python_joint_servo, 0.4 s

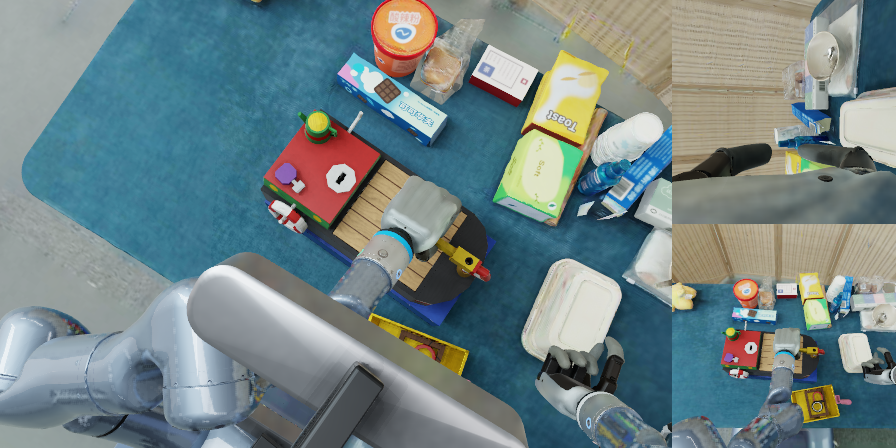R joints 50 -37 35 -101 116 46 23, 416 -315 225, 94 -20 -27, -29 -5 -96, 24, tips -14 103 114, -28 126 134, -31 81 85, -49 78 81, -63 79 64. L joints -152 -80 22 -102 118 -43 -168, 402 -36 217, -5 -58 -82, 100 1 -7, 13, tips 14 101 113, 35 117 132, 29 80 71, 47 78 67, 63 84 55. Camera 216 14 1083, 14 10 -99, 58 -82 0
right.servo_j([0.866, -0.652, 0.614, -1.771, 2.016, 0.804, 0.402])
right.gripper.move(0.024)
right.move_thumb(-0.014, 0.103, 0.114)
right.move_index(-0.028, 0.126, 0.134)
right.move_middle(-0.031, 0.081, 0.085)
right.move_ring(-0.049, 0.078, 0.081)
right.move_little(-0.063, 0.079, 0.064)
left.servo_j([-2.654, -1.395, 0.382, -1.788, 2.064, -0.756, -2.938])
left.gripper.move(0.013)
left.move_thumb(0.014, 0.101, 0.113)
left.move_index(0.035, 0.117, 0.132)
left.move_middle(0.029, 0.080, 0.071)
left.move_ring(0.047, 0.078, 0.067)
left.move_little(0.063, 0.084, 0.055)

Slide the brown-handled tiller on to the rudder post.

right.servo_j([0.793, -0.672, 0.714, -1.711, 2.257, 0.894, 0.275])
right.gripper.move(0.029)
right.move_thumb(-0.013, 0.103, 0.113)
right.move_index(-0.028, 0.125, 0.134)
left.servo_j([-2.658, -1.389, 0.383, -1.789, 2.058, -0.752, -2.929])
left.gripper.move(0.034)
left.move_thumb(0.015, 0.100, 0.115)
left.move_index(0.035, 0.121, 0.133)
